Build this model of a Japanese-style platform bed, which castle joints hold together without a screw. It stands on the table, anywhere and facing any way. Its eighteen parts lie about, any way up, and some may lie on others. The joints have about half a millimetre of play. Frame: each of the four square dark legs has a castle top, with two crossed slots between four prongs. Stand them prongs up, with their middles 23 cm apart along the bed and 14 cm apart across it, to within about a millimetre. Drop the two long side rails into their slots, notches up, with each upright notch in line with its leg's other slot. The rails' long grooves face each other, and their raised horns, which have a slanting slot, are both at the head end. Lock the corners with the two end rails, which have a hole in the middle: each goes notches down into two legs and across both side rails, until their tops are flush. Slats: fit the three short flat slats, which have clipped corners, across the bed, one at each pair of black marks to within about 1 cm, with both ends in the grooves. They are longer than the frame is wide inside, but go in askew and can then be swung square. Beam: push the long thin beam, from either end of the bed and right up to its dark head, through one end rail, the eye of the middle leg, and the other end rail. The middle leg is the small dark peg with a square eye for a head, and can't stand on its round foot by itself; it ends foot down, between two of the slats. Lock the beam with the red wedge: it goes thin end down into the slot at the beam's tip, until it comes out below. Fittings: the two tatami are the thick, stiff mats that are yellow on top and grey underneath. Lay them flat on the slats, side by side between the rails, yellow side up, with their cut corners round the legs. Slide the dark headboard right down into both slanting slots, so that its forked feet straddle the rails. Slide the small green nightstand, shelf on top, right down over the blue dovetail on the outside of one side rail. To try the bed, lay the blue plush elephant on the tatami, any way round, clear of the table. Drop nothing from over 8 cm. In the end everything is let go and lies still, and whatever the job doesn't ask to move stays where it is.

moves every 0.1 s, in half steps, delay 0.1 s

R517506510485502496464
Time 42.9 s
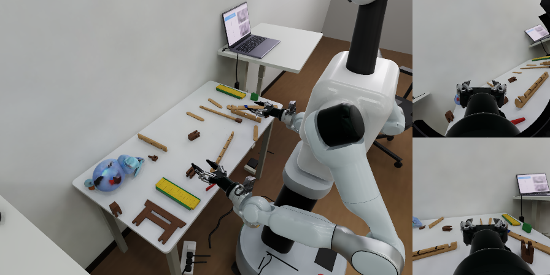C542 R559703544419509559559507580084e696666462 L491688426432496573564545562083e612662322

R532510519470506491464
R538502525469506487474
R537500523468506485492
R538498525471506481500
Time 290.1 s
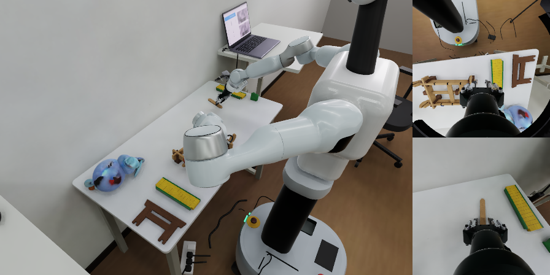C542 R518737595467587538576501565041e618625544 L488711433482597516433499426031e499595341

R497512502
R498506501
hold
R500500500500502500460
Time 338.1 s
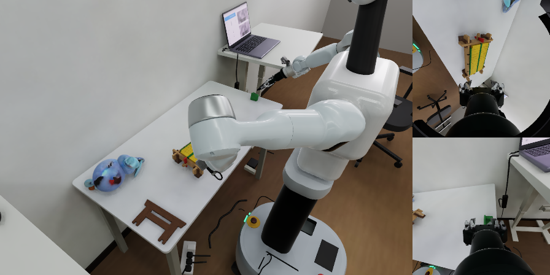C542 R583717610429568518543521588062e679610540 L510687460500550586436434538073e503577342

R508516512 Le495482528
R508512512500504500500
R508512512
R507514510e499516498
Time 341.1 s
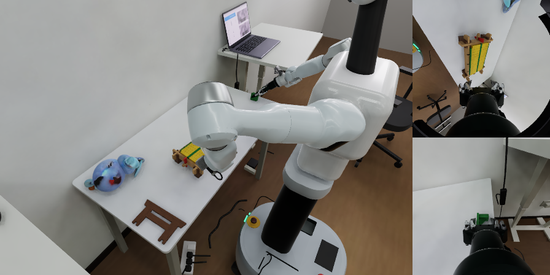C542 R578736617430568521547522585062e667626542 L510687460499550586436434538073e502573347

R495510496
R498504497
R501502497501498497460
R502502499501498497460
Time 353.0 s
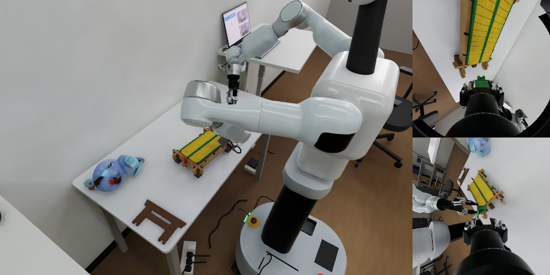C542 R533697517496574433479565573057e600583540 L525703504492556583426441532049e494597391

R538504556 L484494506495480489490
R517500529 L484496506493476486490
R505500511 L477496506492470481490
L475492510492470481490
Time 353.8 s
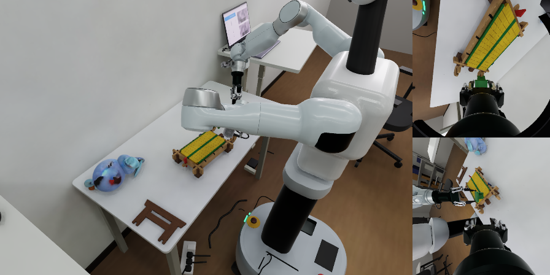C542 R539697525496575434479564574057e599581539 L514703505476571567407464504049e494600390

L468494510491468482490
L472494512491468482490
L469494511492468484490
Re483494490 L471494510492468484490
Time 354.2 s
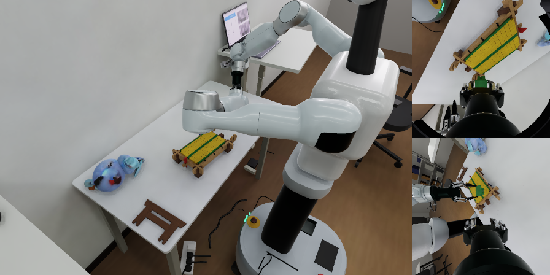C542 R538697525496575434479564574057e598581538 L508703505471579554404477483049e494603392

Re483492490 L468496510491468482490
L469494511491468482490
L466494511491468482490
L469496511491468482490
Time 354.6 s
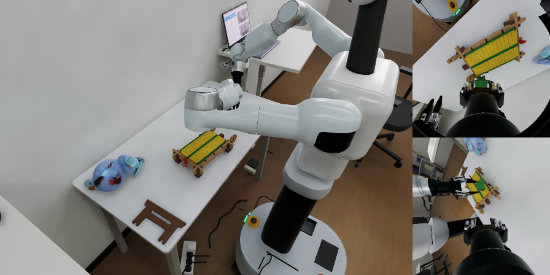C542 R538697525496575434479564574057e597580537 L502703506472587541408487463049e495604396

L465496509491466482490
L468498510491466482490
L465498509491468482490
Re487496492 L470500508491468482490
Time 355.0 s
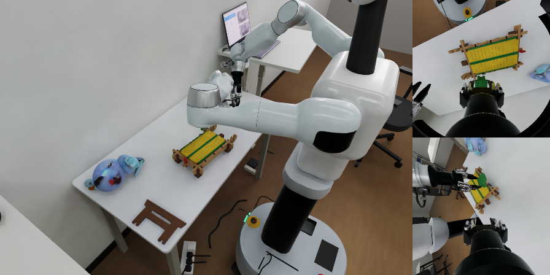C542 R538697525496575434479564574057e596580537 L496703506476593527418496443049e497605401

Re487496492 L467502508489466483490
L478512507493478490490
L486518507498490497490
L497522502
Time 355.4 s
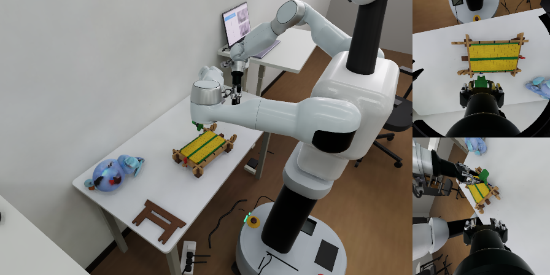C542 R538697525496575434479564574057e595579536 L491705507481597518430499429049e499607407

L501518504499498498490
L499516503
L499514503499498498490
L498516501
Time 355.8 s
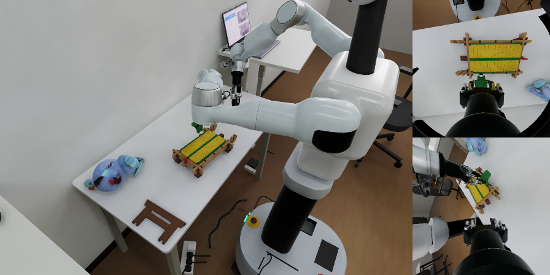C542 R538697525496575434479564574057e595579536 L490708507481597517431499428049e499609408

L501514502499498498490
L501508502
L504502502
hold
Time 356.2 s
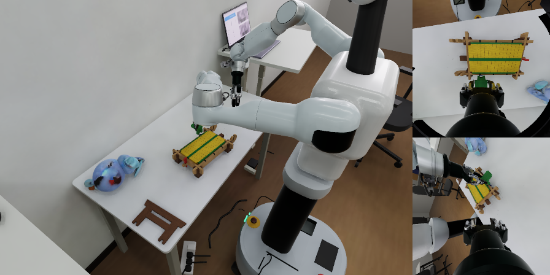C542 R538697525496575434479564574057e595579536 L489711507482597516432499427049e500610409

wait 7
L499500503
L499502503
L498504501
L497506499
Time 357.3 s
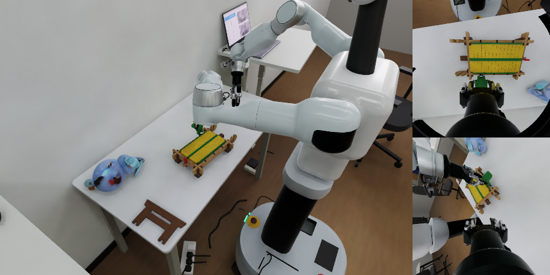C542 R538697525496575434479564574057e595579536 L490711508482597516432499427049e500610409

L497506499
L497508499
L496508501
L496508501
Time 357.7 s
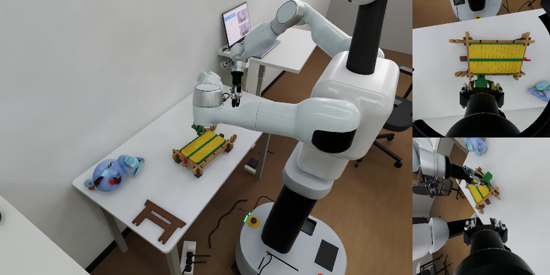C542 R538697525496575434479564574057e595579536 L490712508482597516432499427049e500611410

L497510499
L499510498
L499514498
L500516500
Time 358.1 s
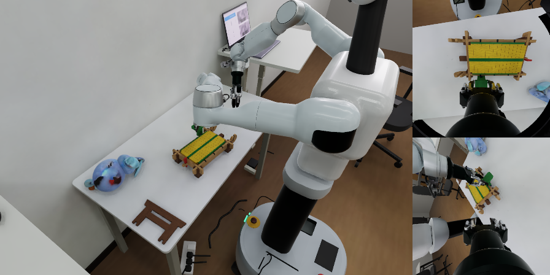C542 R538697525496575434479564574057e595579536 L490714508482597516432499427049e500611410

L500514500
L500514500
L500516500
L502514499
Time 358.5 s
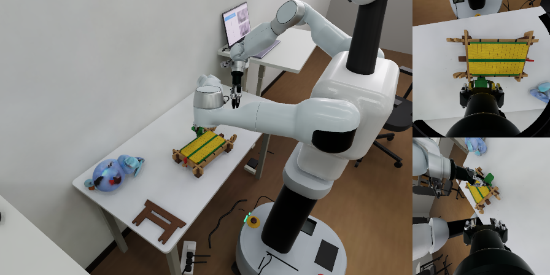C542 R538697525496575434479564574057e595579536 L490716508482597516432499427049e501613410

L501512497
L502514499
L502514499
L502510499
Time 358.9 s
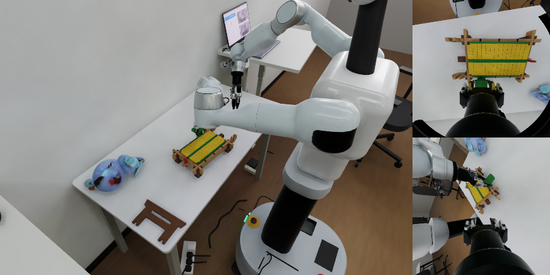C542 R538697525496575434479564574057e595579536 L490718508482597516432499427049e501614410

L502504499
L502504499
L500504500
L500502500
L502502499
hold
L501502497500500500514
L501502497500500500513
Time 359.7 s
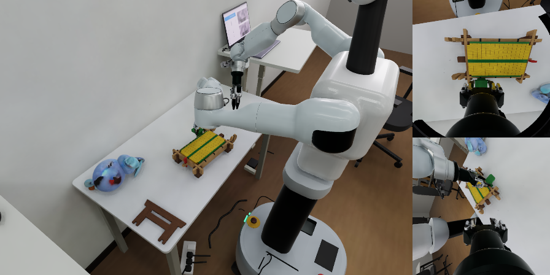C542 R538697525496575434479564574057e595579536 L490719508482597516432499427049e501614411

L502502499500500500511
hold
L496498501
L496498501
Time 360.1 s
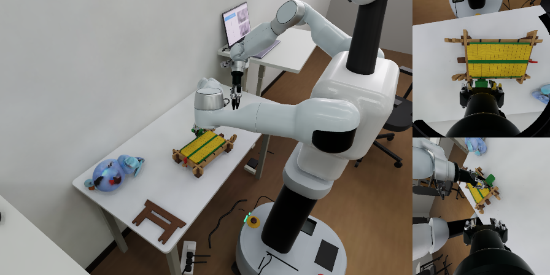C542 R538697525496575434479564574057e596578536 L490719507482597516432499427061e501614410

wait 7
R506480491502514506500 L503464493
R510462483506528513500 L505430487
R517450482503530512500 L493438468502500499522
R514452486502526511500 L484470448499500496522
R511460488501526509500 L476492429497498495516
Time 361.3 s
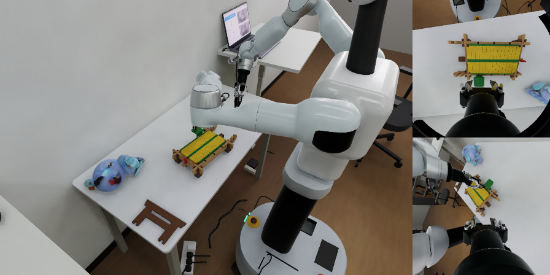C542 R539693523482576438486560579057e606569538 L489710505482597516432500427066e499609406

R512462485500526507500 L478496431498498497500
R512464485499524506500e552454491 L479500430497498495500
R512464485499524503500e547454488 L478502431495498496500
R510478493501514502500 L488500457
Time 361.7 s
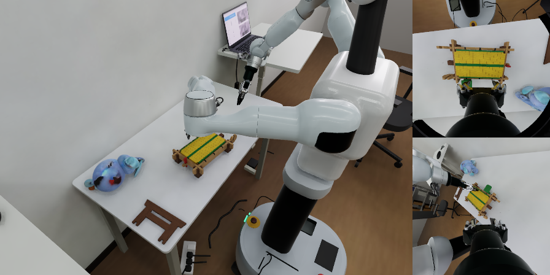C542 R541686520466576444500559581057e620560538 L482709489485598514434500425082e494607392

R508476490498514501500 L488502457498500497500
R509476492500522500500 L484502443
R512470485498526501500 L471502428498496497500
R507476488498514501500 L487502456e497480471
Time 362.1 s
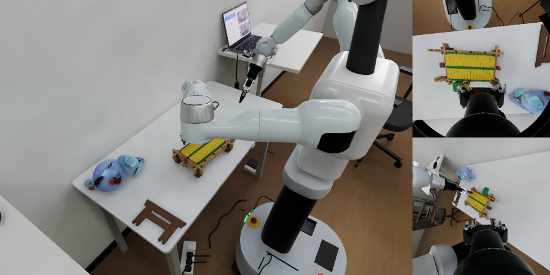C542 R542681519459576450511559580057e627555537 L478708478486598512435500424082e493605384

R507478488497514499500 L489500459498500497500e498478475
R508476490496522498500 L482500445496500498500
R512470485496524498500 L471502428495498496500
R508478490499514498500 L486502454
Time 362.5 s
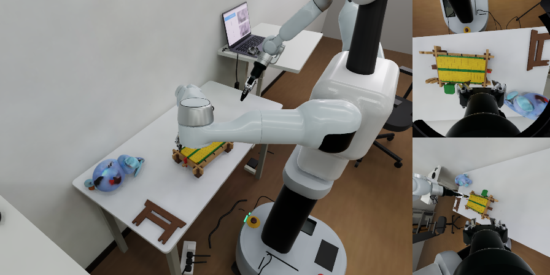C542 R543677517453576455522560577057e634550535 L474708468488599511436501423082e493602376

R507478488496514498500 L485500457499498498500
R509476489494520494500e540490492 L483502446498498497500e503478464
R512472485493522493500e551490490 L471504428495496496500e503474457
R504476488496514498500 L483502453
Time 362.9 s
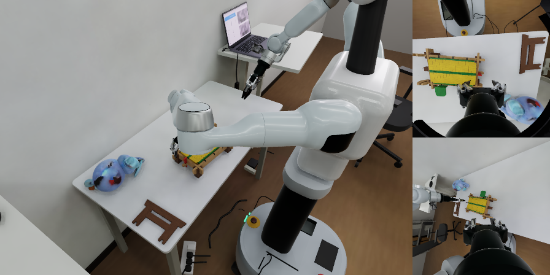C542 R545673515450576459534561572057e640547532 L469709457490599509438501422082e493600368

R500488493 L484502455
L482504445498500497500
Re519516511 L473506427497498495500e507480459
Re521518513 L483504456e503474483
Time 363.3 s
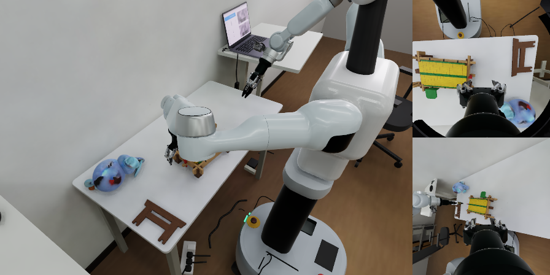C542 R545671515449577461537561570057e644546531 L465709447492599508438501421082e494598362

R499498496 L479508454497498499500
L478516445498498497500
L471524428495496496500
L482518455e503480493
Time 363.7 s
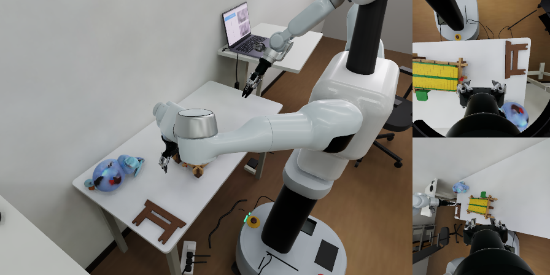C542 R545670514449576460537561570057e646548532 L461710439493600507439501421082e495595357

Re513514508 L483514456497498499500
Re513514508 L476518446499498498500
L471526428497496495500e504466502
L478516450e500464514
